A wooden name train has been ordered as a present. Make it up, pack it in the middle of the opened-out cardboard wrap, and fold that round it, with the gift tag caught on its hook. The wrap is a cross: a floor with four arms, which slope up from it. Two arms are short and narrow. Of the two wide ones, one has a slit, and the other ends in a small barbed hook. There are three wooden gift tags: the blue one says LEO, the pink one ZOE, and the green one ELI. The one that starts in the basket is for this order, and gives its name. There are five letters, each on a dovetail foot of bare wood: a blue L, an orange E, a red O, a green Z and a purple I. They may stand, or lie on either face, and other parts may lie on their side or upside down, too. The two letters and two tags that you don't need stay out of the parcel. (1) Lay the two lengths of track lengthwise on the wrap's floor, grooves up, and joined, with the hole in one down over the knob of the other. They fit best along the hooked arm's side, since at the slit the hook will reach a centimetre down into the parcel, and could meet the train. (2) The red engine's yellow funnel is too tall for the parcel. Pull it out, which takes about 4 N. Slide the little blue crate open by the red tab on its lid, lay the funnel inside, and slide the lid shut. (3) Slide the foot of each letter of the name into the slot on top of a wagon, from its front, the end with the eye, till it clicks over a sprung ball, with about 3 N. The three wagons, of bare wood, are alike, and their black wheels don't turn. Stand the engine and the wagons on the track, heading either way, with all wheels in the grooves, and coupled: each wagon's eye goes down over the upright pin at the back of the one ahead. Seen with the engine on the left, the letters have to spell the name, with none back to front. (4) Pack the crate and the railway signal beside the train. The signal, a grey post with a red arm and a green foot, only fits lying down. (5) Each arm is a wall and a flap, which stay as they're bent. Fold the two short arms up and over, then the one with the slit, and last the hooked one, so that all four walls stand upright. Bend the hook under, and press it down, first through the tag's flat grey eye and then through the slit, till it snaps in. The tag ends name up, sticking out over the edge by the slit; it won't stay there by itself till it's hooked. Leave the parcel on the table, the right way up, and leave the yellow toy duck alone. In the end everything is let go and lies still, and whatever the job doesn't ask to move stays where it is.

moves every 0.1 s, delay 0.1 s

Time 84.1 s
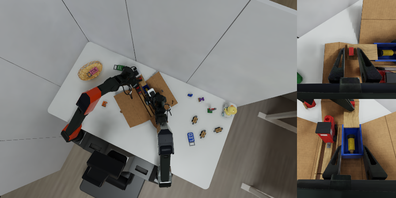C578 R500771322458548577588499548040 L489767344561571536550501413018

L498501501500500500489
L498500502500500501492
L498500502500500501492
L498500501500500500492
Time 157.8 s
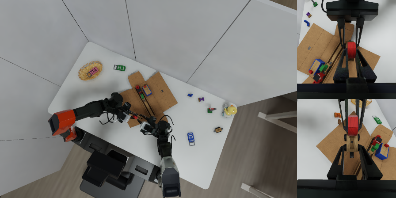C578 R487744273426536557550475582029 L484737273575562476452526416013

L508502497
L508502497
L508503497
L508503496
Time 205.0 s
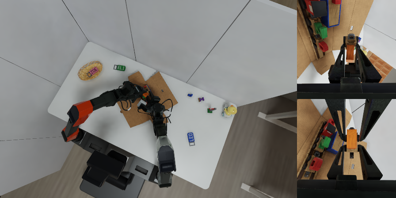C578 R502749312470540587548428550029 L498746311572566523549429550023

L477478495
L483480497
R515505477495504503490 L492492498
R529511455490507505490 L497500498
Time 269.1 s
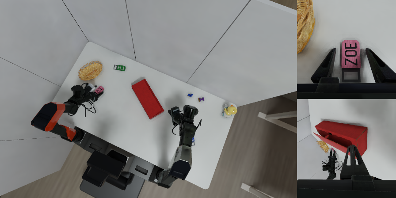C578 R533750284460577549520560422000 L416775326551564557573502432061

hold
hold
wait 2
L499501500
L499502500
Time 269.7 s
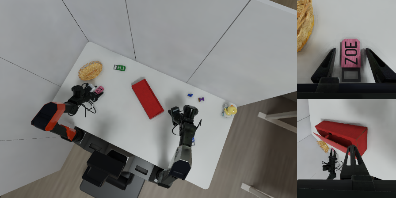C578 R533750284460577549520560422000 L416775326551564557574501432061

L499502500500501500465
L499501500500501500465
L499500500500500499478
L500500499500500499489
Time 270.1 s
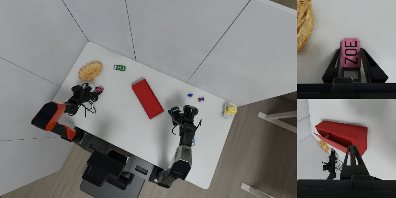C578 R533750284460577549520560422000 L416776326551564557573502432037

L500500499499500500490
L500500499499500500490
hold
hold
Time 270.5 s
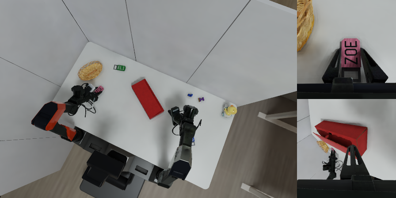C578 R533750284460577549520560422000 L416776326551564557573502432037

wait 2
R494490502508488491500 L498487498
R488480503516475482500 L497474496
R482478504518469480500 L510470490501504500490
R481481504516468479500 L524470485502509499490
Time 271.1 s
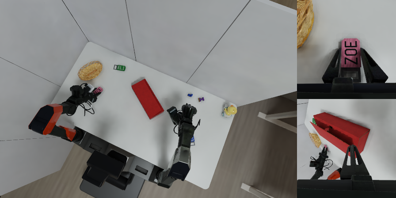C578 R530746285460577550547564440000 L415772323551567554573500432037

R480491505513468480500 L544478495502512499490
R479498505512467481500 L557481510503511499490
R481508505508470483500 L564482520504509499490
R483514504505473485500 L564482523503508499490
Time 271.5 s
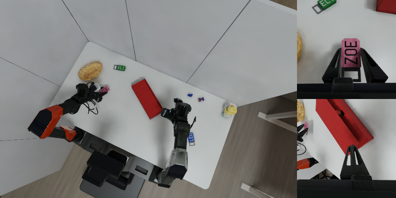C578 R523742286460578548584552485000 L432763323559565548563500422037

R487515503502480490500 L564478523504506498490
R490513502500488494500 L564478523505505497490
R495508501499495498500 L567478518505505497490
R498504500 L567480516504504497490
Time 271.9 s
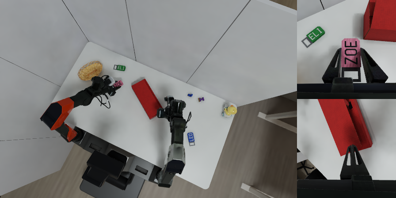C578 R518746287459581542591541509000 L457756331565562545556501417037

L569480510504504496490
L569480508505503495490
L569483501504503495490
L569485497504503495490
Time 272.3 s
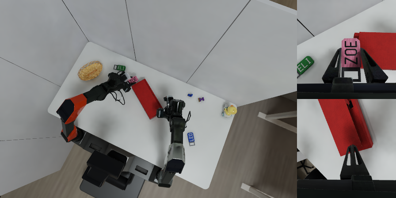C578 R518746287459582541591541509000 L482749335570556545553502415037

L569488490504503495490
L569490485503503494490
L566498476502503495490
L563505472502502495490
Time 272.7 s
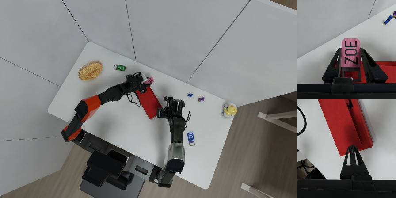C578 R518747287459582541591541509000 L508745331574551544550501413037

L547519472500501498490
L532529476499501501490
L513525488499500503490
L501516497500499503490
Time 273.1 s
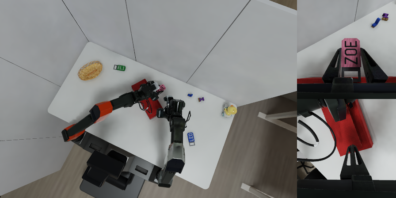C578 R518747287459582541591541509000 L525756320575552541548499412037

L497506501
L499497502
L500497502
L500496502
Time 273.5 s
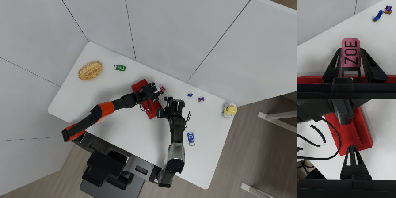C578 R518747287459582541591541509000 L524758320574553541548500412037

L500496502
L500496502
L501497501
L501498501
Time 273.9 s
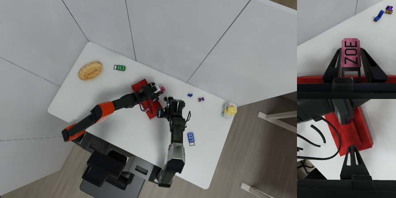C578 R518747287459582541591541509000 L524758321574553542549500413037

hold
hold
hold
R499502501 L497498498
R499505501 L494496496
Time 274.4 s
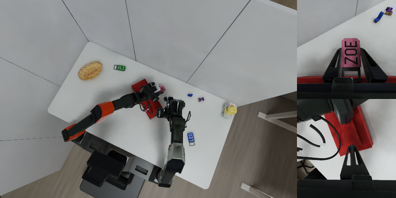C578 R518747287459582541591541509000 L524757321574552542549500413037

R499507501 L493497496
R499508500 L493497496
R499508501 L493500496
R498508500 L493500495
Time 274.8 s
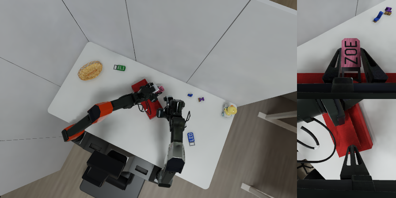C578 R518749287459582541591541509000 L522756320574552542549500413037

R500509501 L495500496
R502510501 L497499496
R503510502 L499499497
R503510501 L500500498
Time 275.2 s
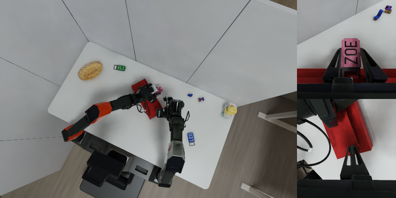C578 R518752288459582541591540510000 L520756319574552542549501413037

R502507501
R502504500
R500502500 L499499498
R499501499 L497499497
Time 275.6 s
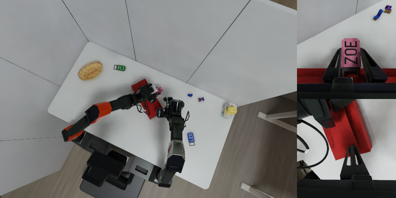C578 R518753288459581541591541510000 L520756319574552542549501413037

R499501499 L496499497
R499501499 L496500497
R500503499 L498503498
R501506499 L500505499
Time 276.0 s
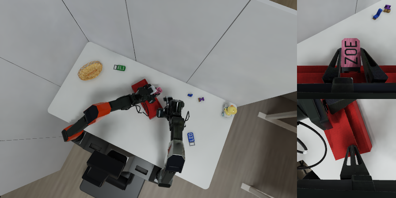C578 R518753288459581541591541510000 L518756318574552542549501413037

R501506500 L500505500
R501506500 L500505500
R501506500 L501504502
R501507500 L502504503
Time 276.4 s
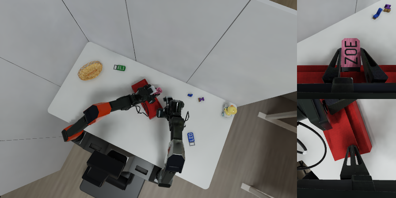C578 R518754288459581541591541510000 L518757318574552542549501413037

R501505500 L502502503
R501504499 L501504501
R501503499 L500503501
R501503499 L500502501
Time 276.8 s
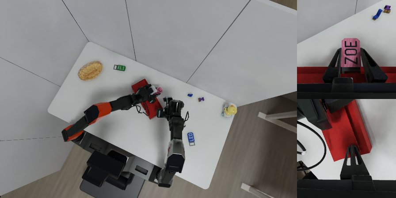C578 R518755288459581541591541510000 L519757318575551542549501413037

R501502500 L500503501
R501502500 L500503501
L499502501
hold
